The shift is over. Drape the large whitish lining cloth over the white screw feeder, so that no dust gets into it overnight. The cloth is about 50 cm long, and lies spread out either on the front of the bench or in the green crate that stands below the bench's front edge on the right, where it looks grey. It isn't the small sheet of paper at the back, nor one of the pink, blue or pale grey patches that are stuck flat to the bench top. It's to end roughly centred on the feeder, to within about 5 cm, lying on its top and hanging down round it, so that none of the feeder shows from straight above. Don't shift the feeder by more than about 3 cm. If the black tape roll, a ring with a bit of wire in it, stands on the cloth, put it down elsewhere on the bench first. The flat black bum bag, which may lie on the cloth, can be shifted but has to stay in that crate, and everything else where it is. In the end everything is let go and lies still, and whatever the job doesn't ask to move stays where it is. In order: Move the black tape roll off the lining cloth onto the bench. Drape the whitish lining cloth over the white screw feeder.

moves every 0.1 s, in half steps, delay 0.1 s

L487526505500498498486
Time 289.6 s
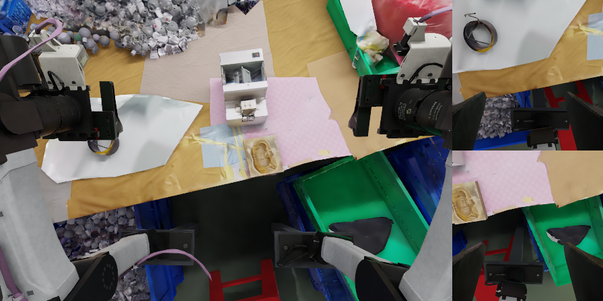C578 R567621292499588547600501501087 L431622292500590544600502498087

L473552511501496494486
L463568510501494492492
L476542504503498492500
L480536502507500493486
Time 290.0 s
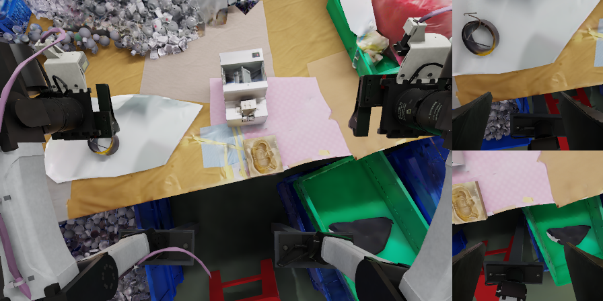C578 R567621292499588547600501501087 L426633294500591541600499502073

L477540510511500491487
L469556509507498491493
L481542506505500492500
L481542506505500492486
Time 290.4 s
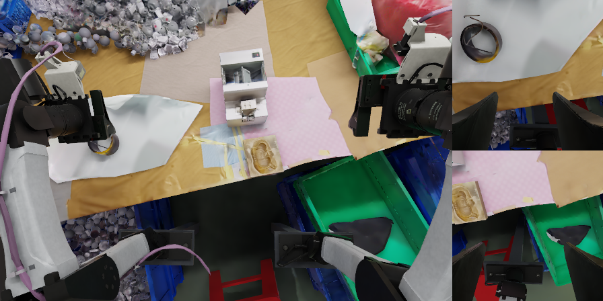C578 R567621292499588547600501501087 L420642295502591542600496505060

L475548513507498491486
L467562513505496488492
L479546510503500490500
L483554510501500490487
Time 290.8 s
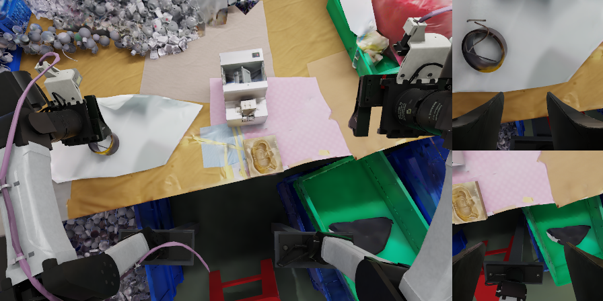C578 R567621292499588547600501501087 L415651297503590544599492509047

L478560514503500490487
L475570513503498490493
L481558506501500490500
L489546505501502492500
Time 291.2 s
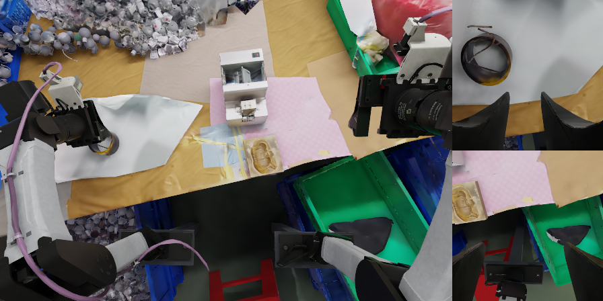C578 R567621292499588547600501501087 L411662299505589545599488511034

L491538509503502494500
L491538509
L491536505
L494528503
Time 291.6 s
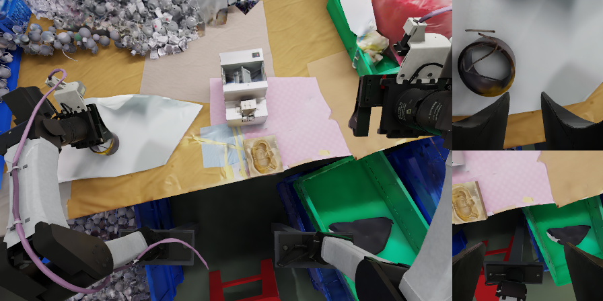C578 R567621292499588547600501501087 L409669300507589545598487512034

L494522503
L495518506
L495518506
L496518504
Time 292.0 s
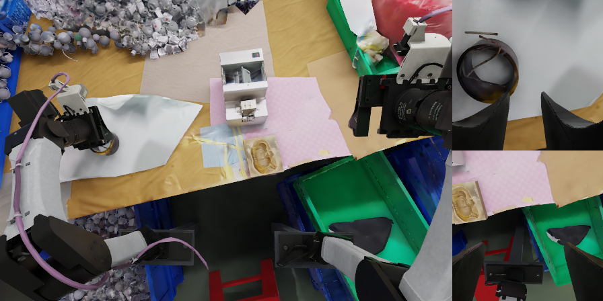C578 R567621292499588547600501501087 L408673300507589545598486512034

L494518503
L496514504
L498508504
L500504502
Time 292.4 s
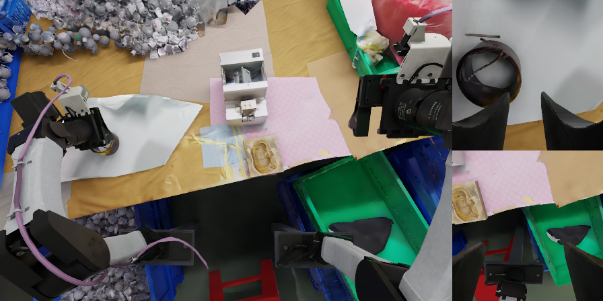C578 R567621292499588547600501501087 L408675300507589544598486512034

L500502504
hold
L498500504
hold
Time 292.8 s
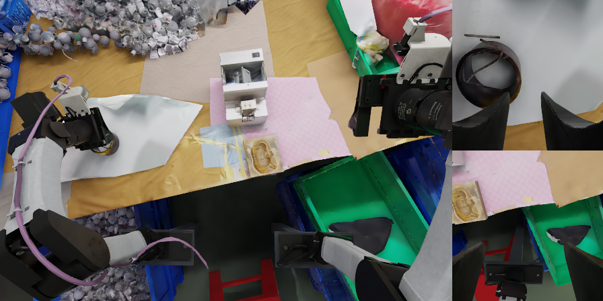C578 R567621292499588547600501501087 L407675300507589545598486511034

hold
hold
hold
hold
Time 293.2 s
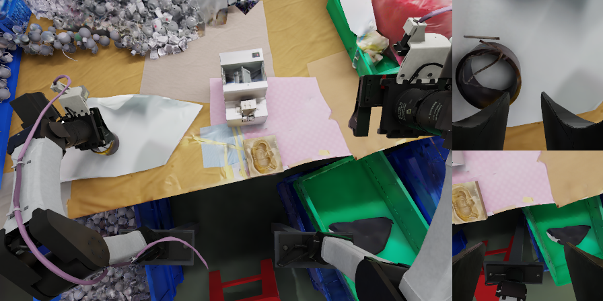C578 R567621292499588547600501501087 L407675300509589545598485511034

L500516504
L497532506
L502546500
L505546494
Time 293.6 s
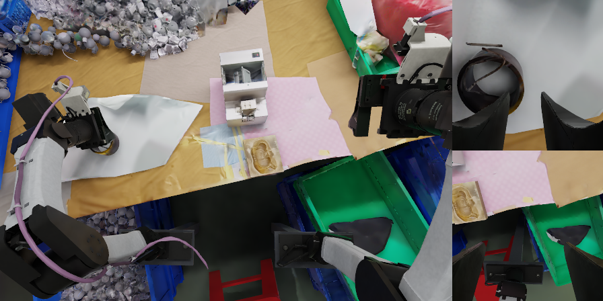C578 R567621292499588547600501501087 L407678302508588547598486510034

L504538496
L502528496
L502524498
L502520496
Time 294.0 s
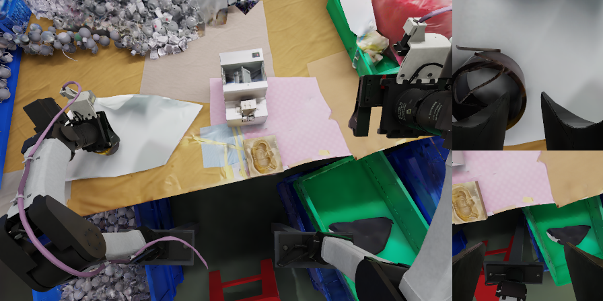C578 R567621292499588547600501501087 L407684302508588546598485510034

L502520498
L502518496
L502518496
L502514496
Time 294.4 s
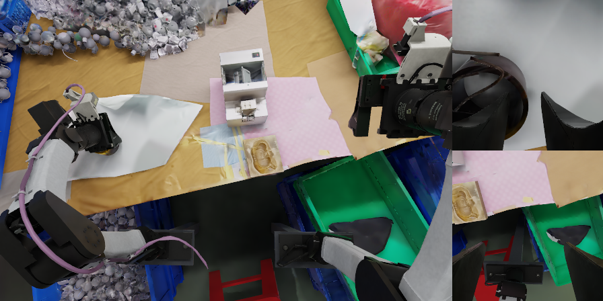C578 R567621292499588547600501501087 L407687302508588546598485510034

L502508498
L502504498
L502502498500500500466
L502502498500500500466
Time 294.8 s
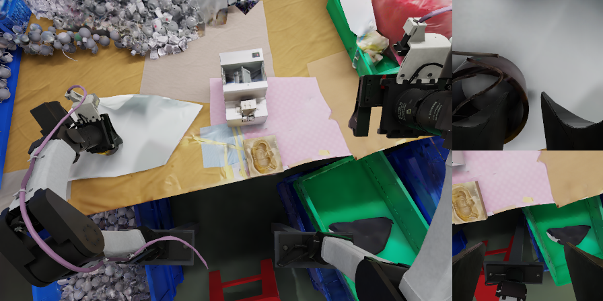C578 R567621292499588547600501501087 L407689301508589546598485510025

L502502498500500500485
L502502498500500500493
L502502498500500500493
L502500498500500500493
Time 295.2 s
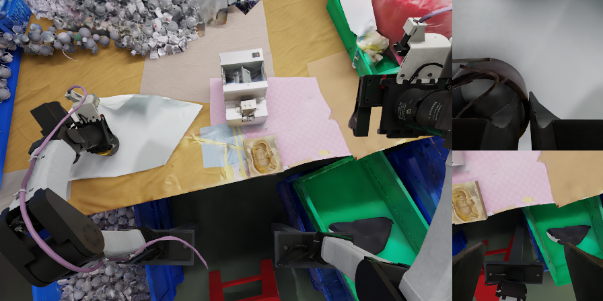C578 R567621292499588547600501501087 L407689301508588546598485510008

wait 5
L481470510
L460438522
L431430541502492502493
L407432569511486509493
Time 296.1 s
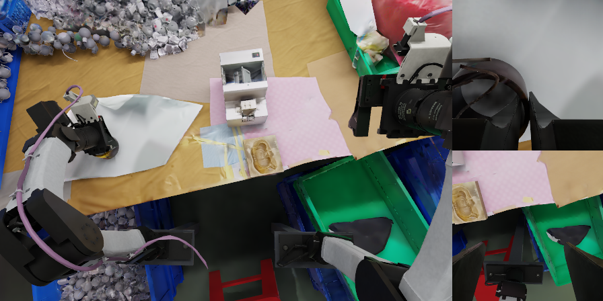C578 R567621292499588547600501501087 L406686300511590542598483512008

L418450560509486507493
L420470552506482505493
L414478554504480504493
L408482557504476504493
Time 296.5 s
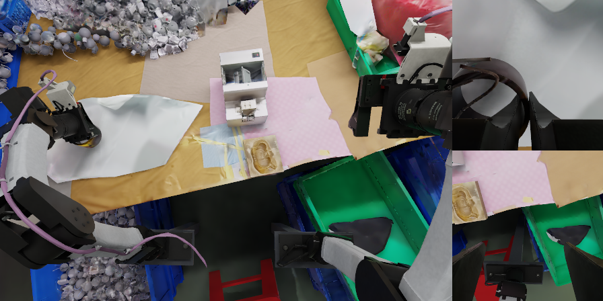C578 R567621292499588547600501501087 L394681308507589545597484518008

L404482557503474506493
L402482556503472506493
L402482554503472506493
L400484554503472506493
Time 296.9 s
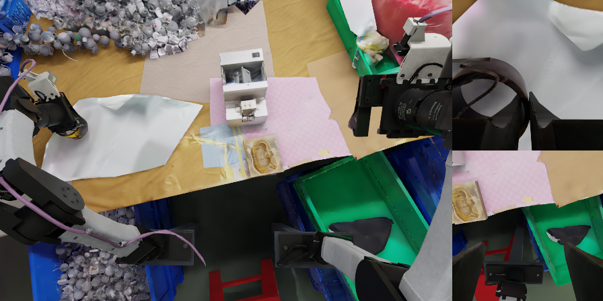C578 R567621292499588547600501501087 L382681316502589545595484528008

L400486552503472506493
L400486552503472506493
L402492550503470506493
L405496549503470506493
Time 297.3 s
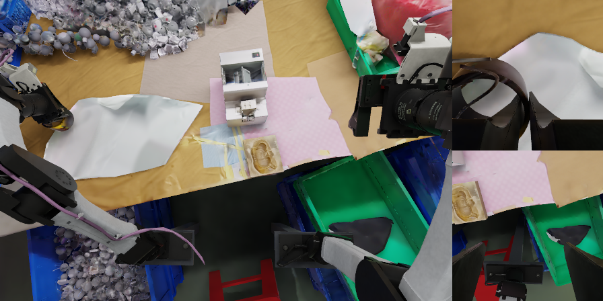C578 R567621292499588547600501501087 L369682323496589545591484539008

L420496538502472504493
L430504531502480504493
L441506526503486506493
L447508525503490506493
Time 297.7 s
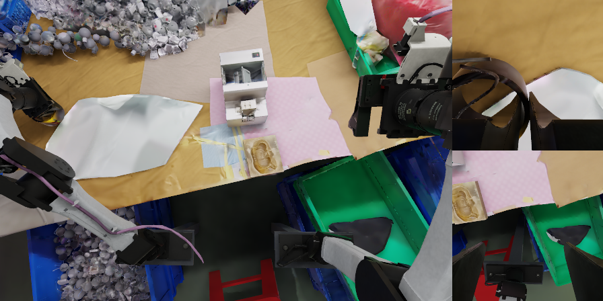C578 R567621292499588547600501501087 L359685329492590544586484548008

L458504516503492506493
L462502514503494506493
L467500513503494506493
L467502513503494508493
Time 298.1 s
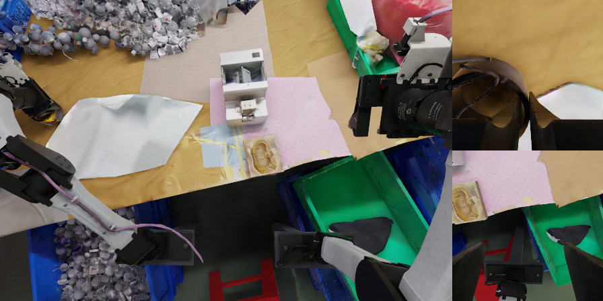C578 R567621292499588547600501501087 L356688331492590544586484549008

L469504511503494506493
L467504513503494506493
L467506513503494506493
L469510511501496506493
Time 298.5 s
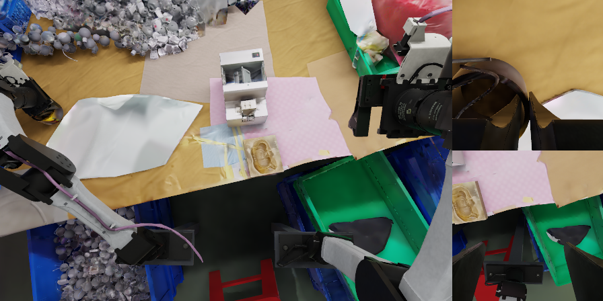C578 R567621292499588547600501501087 L354689332491589544586484549008

L473510507501496506493
L476508504501496506493
L478510502500496504493
L482510500
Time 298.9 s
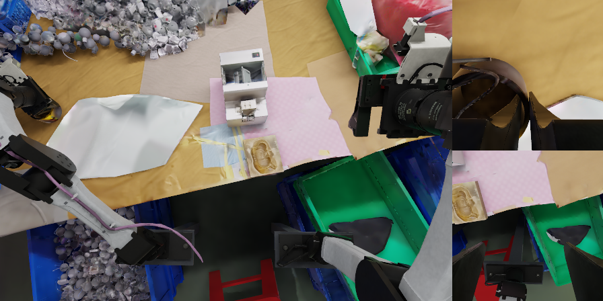C578 R567621292499588547600501501087 L353689333490589545586484549008

L482508500
L482508498498496504493
L484508498
L488508499
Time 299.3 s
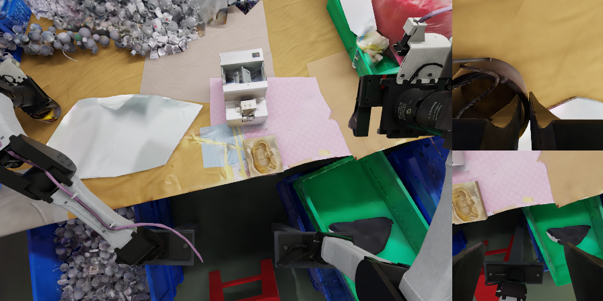C578 R567621292499588547600501501087 L352689333490588546586484549008

L488508497
L490508497
L490508497
L492508495
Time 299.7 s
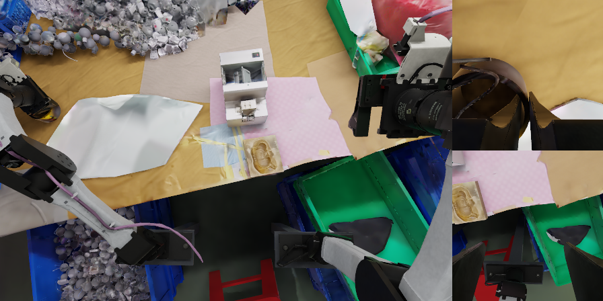C578 R567621292499588547600501501087 L352689334490588546586485549008

L494508495
L494508495
L494508495498498500527
L494508495498498500527
L496504498500498500520
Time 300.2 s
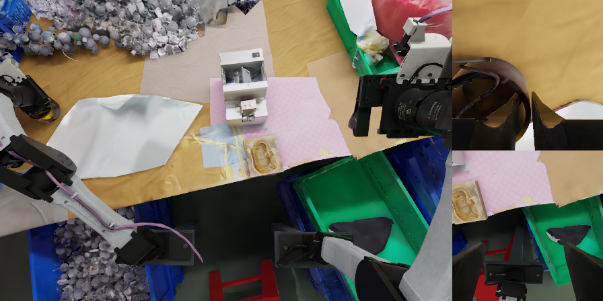C578 R567621292499588547600501501087 L351691333489589544585485551032

L500492502
L502494502
L506494503
L506494503
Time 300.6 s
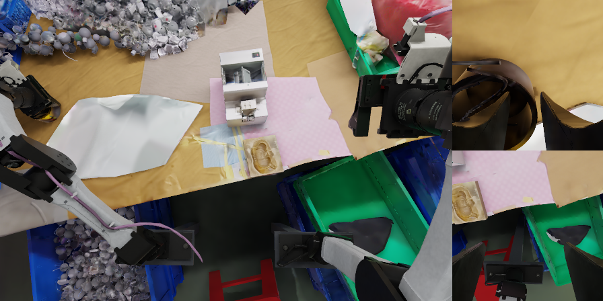C578 R567621292499588547600501501087 L350691333488589544585486551033

L506494503
L506494503
L506494501
L506494501
L506494501
L504494500
L504494500
L504494500
L504494500
L504494500
L504494500
L504494500
L504494500
L504496500
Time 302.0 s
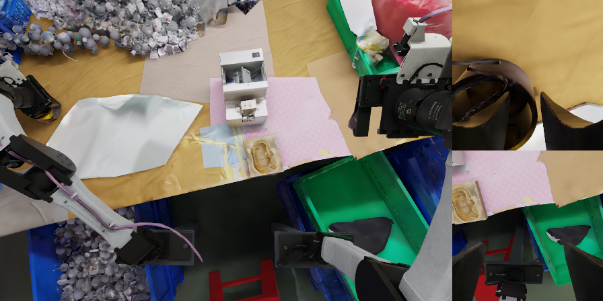C578 R567621292499588547600501501087 L350691333488589544585486551033

L504496500
R471506507502506500500 L505476492
R442512514504510502500 L506456482
R422514516506516503500 L508436477
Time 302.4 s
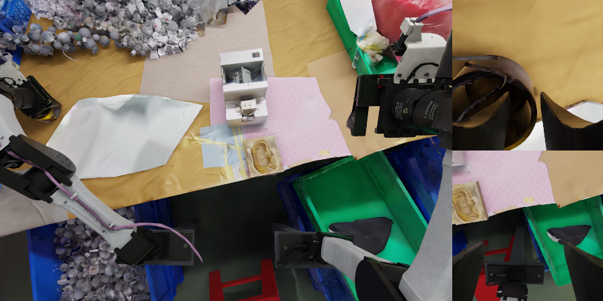C578 R565623293499588547600501501087 L351691332489590543585486551033

R445504506506516503500 L499436486506500505500
R447500505508522501500 L493428487507500507500
R441504510510522501500 L494430481506500505500
R424508514510522501500 L496430476506502505500
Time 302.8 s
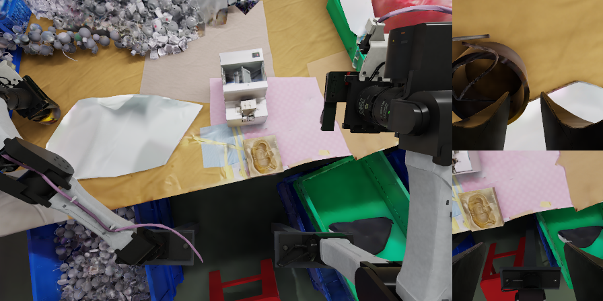C578 R553625295500588548600502497087 L353685328490590542584485552033

R451506509508522503500 L491440485507502507500
R453510511508524503500 L491446485507506507500
R446518515508524501500 L494452481505508507500
R428524519508522501500 L494456475504510504500
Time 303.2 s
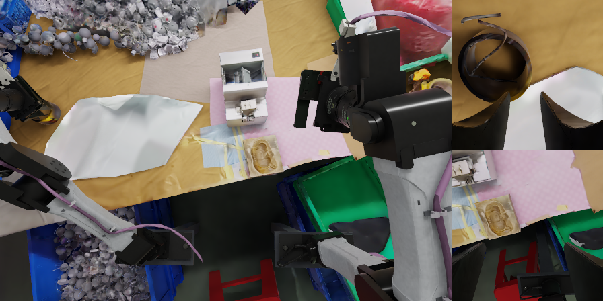C578 R542627297502586550599503490087 L353679325489590542584486552033

R452520515504520500500 L494458483506508505500
R454528519504522500491 L490462483505514507500
R446532521506522501491 L490466481505518509500
R429538523506522501495 L490470475503522508500
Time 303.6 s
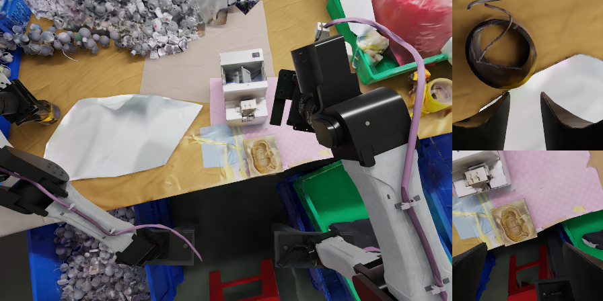C578 R532631299505585552598505483081 L353677321491591542586486549033

R450530517504518500500 L490470481505518509500
R452530519504520500493 L488470481505520509507
R446530521506520501493 L488472481505522509507
R429536525508520501500 L488474475503526510500
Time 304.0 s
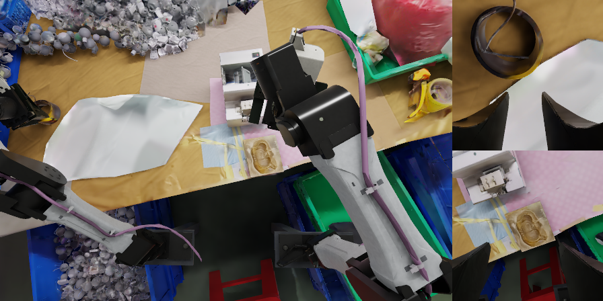C578 R522636301508585553597505477074 L353677317493591541590488542038

R448528521506518501500 L490474483505520509500
R448524521508520501494 L490472483505522509500
R441520524512520501494 L488472481505522509500
R423522528514520503500 L487474475503524510500
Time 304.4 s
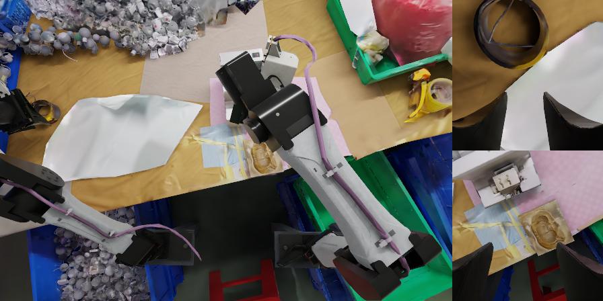C578 R513643303512585551595504470069 L352677313496591540594490533039

R441510528514516503500 L488474481505520509500
R443506530516518506493 L490474481505522509505
R434506532516518506493 L490474481505522509505
R420514534516520506500 L488474475505524509500
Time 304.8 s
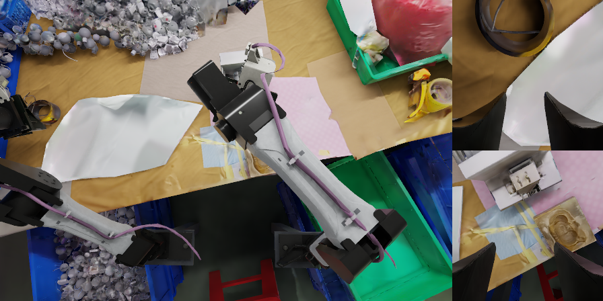C578 R503648305516584552593505464063 L351677309498592539596491525043

R439512526514516503500 L488474483505520509500
R443512524512516503493 L488474483505522509500
R437508528514518503493 L488476481505524509500
R423516528514518503500 L486474478505526511500
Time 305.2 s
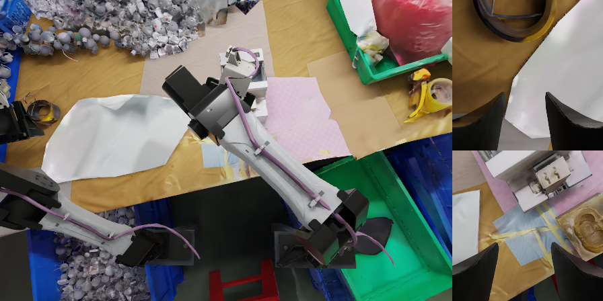C578 R493653308518583553590507458056 L351677304501593538598492516044

R442516520512514503500 L487474485507520511500
R444520520512516503493 L488476483505520511505
R439518526514518503493 L490480483505522509505
R427528529514518503500 L488482477505524509500
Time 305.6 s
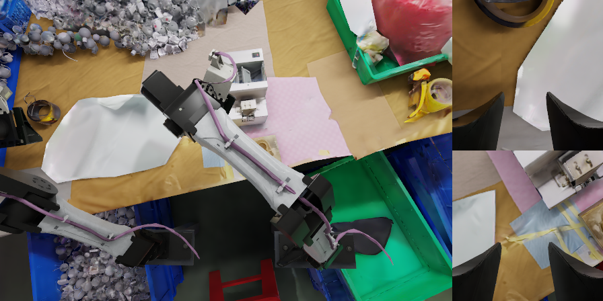C578 R483658311521582554587509452050 L350677300502593537600495507047

R431550525510514501500 L488490475505520509500
R441558524508512499500 L488496477505516509500
R451556523508510497500 L488498483507514507500
R460560522506506497500 L487506487507510507500
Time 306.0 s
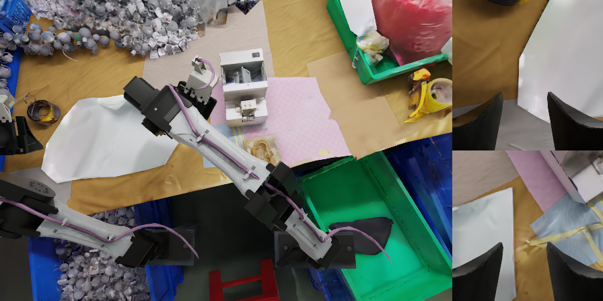C578 R473668314525581553584509447048 L350679295505594535600495499048

R466560519506504497500 L487512491509508507500
R474556517504502496500 L491510493507506507500
R476540518506500499500 L492502497508504505500
R478532514508500499500 L490500501510504505500
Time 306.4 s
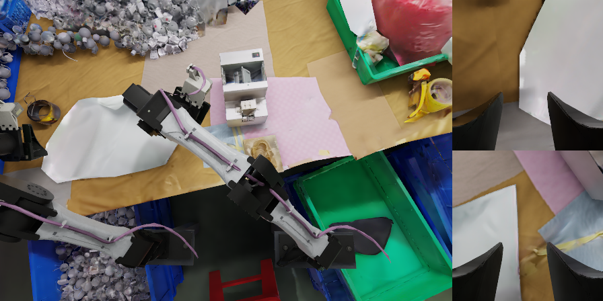C578 R469679315529581551583505445048 L349685292505594535600495497048

R481524512508500501500 L488498503509502507500
R485526509508500499500 L488500503509502507500
R491530505506500497500 L489496505508502505500
R496536500503500494500 L489492505508502505500
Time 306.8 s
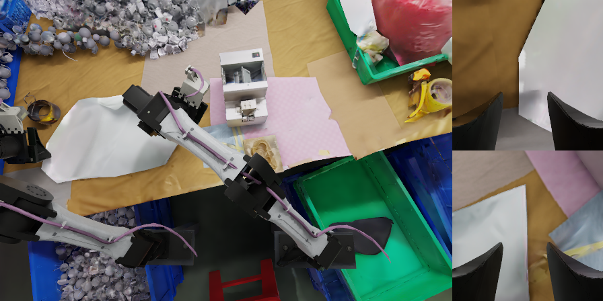C578 R467682317527580553583509445048 L349689291505593535600496497048

R498534498503500494500 L487492505508502505500
R496534500503500494500 L489496505508502505500
R498534498503500494500 L489496505508502505500
R496530500503500494500 L489496505508502505500
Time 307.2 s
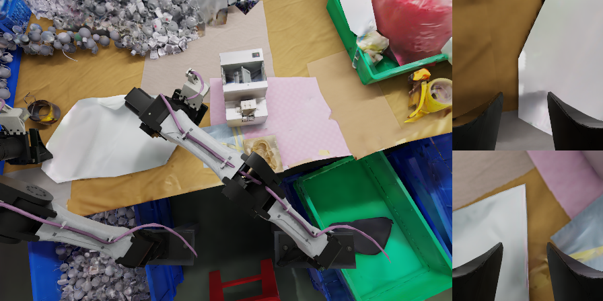C578 R466686318527580553583509445048 L349691291505593535600496497048

R498526498503498494500 L489490507508502505500
R498520498503498494500 L487486507508502505500
R500516498503498494500 L487484507508502505500
R498510498 L487484507508502505500
